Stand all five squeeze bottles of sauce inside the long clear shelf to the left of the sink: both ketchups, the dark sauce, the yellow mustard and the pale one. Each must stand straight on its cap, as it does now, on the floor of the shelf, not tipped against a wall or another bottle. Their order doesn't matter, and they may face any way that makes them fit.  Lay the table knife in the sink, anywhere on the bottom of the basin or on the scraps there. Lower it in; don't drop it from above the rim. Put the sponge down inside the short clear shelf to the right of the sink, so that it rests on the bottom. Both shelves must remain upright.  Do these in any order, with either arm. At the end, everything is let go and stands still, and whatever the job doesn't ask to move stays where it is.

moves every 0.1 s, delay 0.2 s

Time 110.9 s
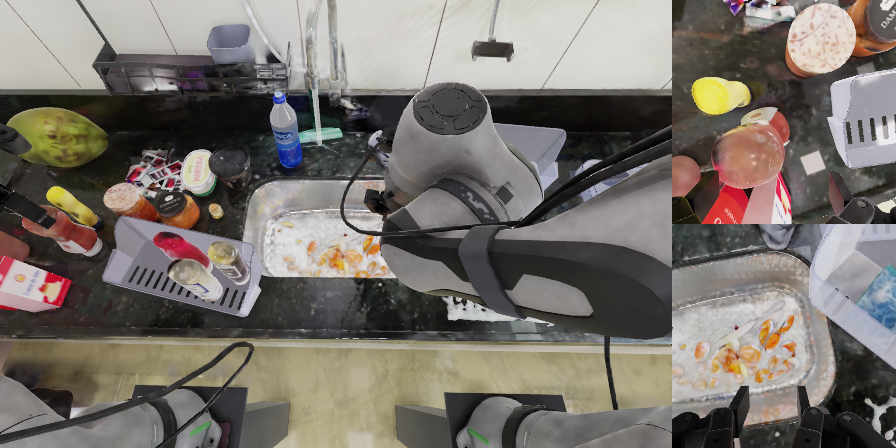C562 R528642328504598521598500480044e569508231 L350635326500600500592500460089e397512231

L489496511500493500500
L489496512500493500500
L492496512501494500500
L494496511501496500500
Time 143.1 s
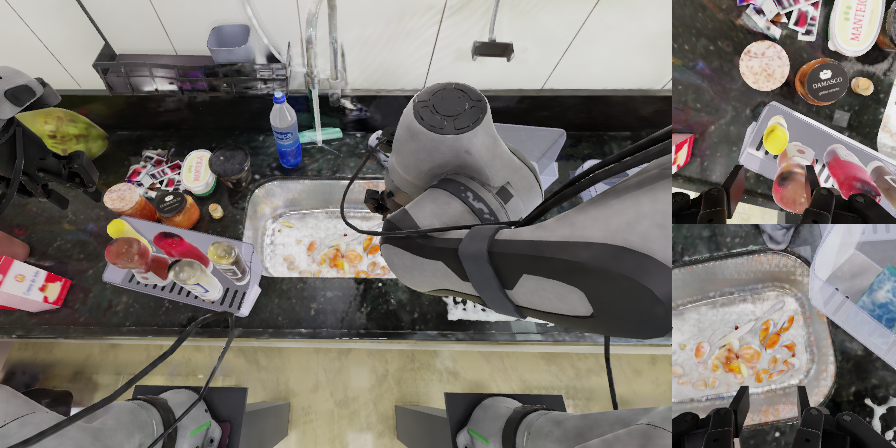C562 R528642328504598521598500480044e569508231 L384618326503600500597497523053e396515211

L497497498499497503500
L497497499499498503500
L498497499499498503500
L498497499
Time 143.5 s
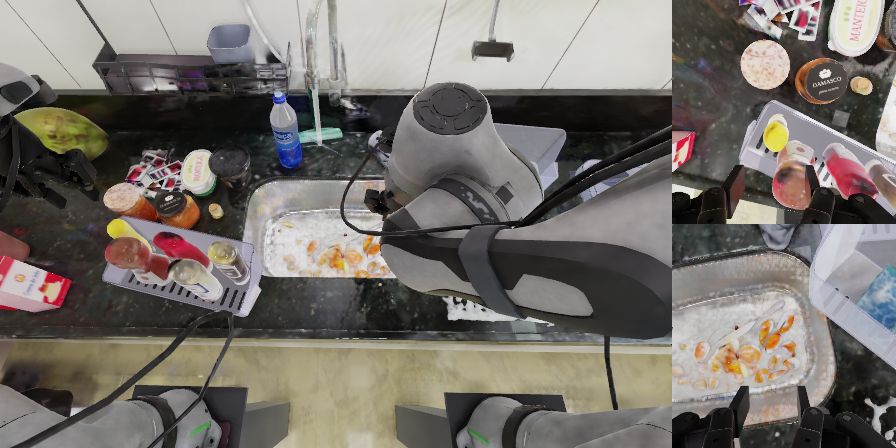C562 R528642328504598521598500480044e569508231 L384617325502600500597498524053e396515210

L498498500
hold
hold
hold
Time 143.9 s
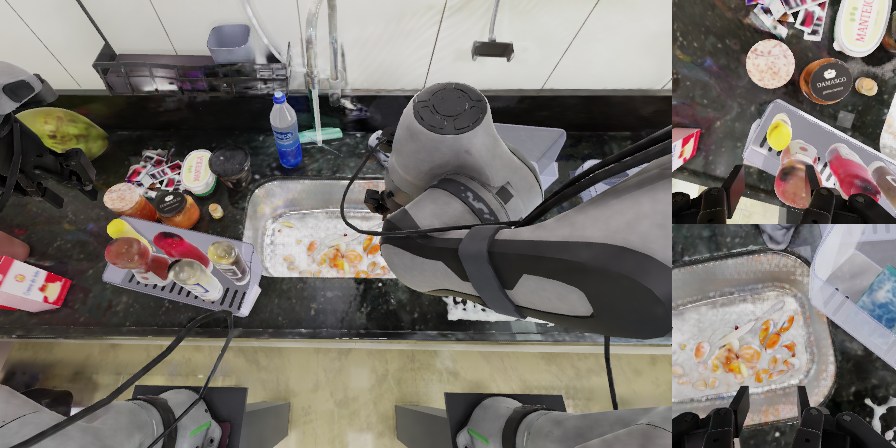C562 R528642328504598521598500480044e569508231 L384617325500600499597500525053e396515210

hold
hold
hold
hold
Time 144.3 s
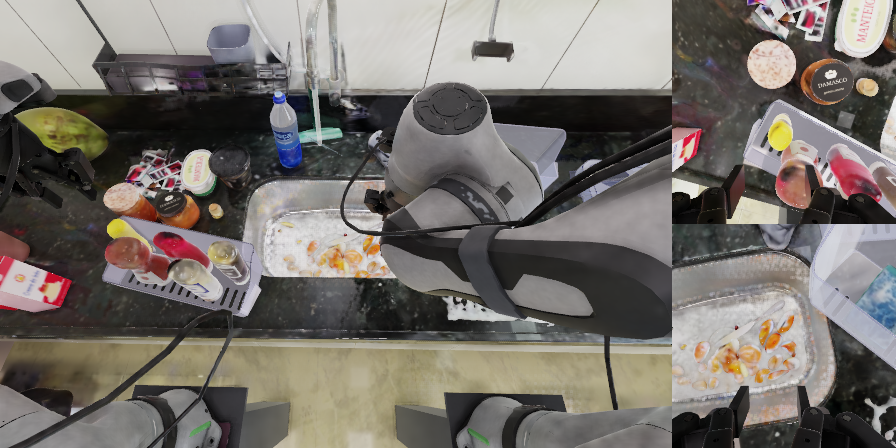C562 R528642328504598521598500480044e569508231 L384616325500600499597500525053e396515210

hold
hold
hold
hold
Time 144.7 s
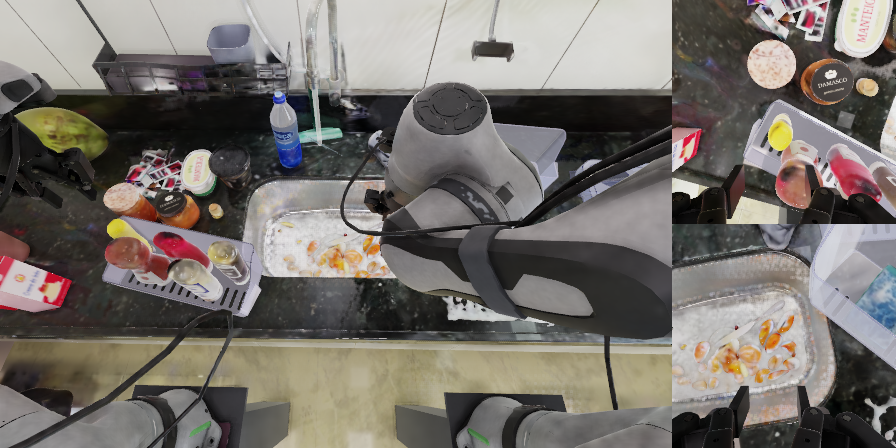C562 R528642328504598521598500480044e569508231 L384616325500600499597500525053e396515210

hold
hold
hold
hold
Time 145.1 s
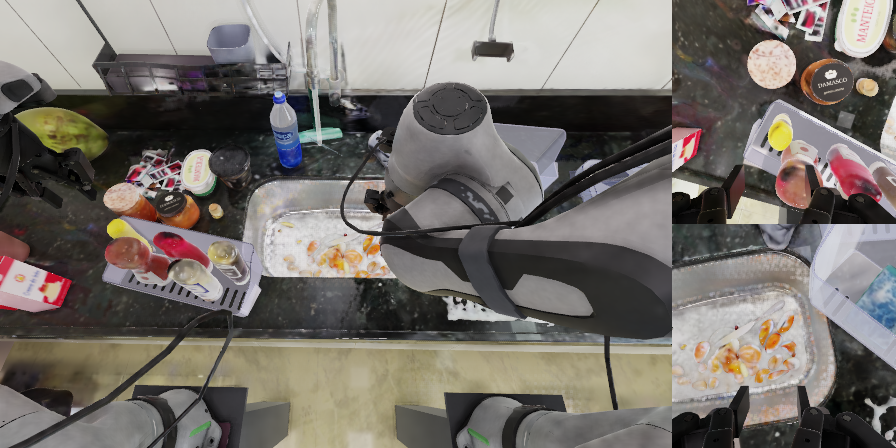C562 R528642328504598521598500480044e569508231 L384616325500600499597500525053e396515210

done
